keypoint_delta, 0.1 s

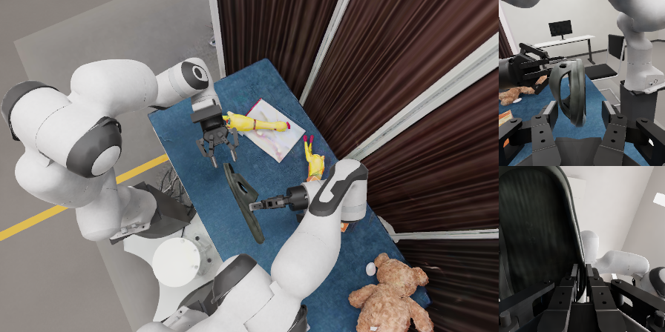R 31 886 102, -98 -8 -20, 11 -98 -14, 8. L -66 899 249, 32 20 -93, -94 14 -29, 52. Camera 1162, 1 97 25, 100 -1 0

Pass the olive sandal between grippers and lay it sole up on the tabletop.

R500500500501492499499508501 L504500488496501499505501502
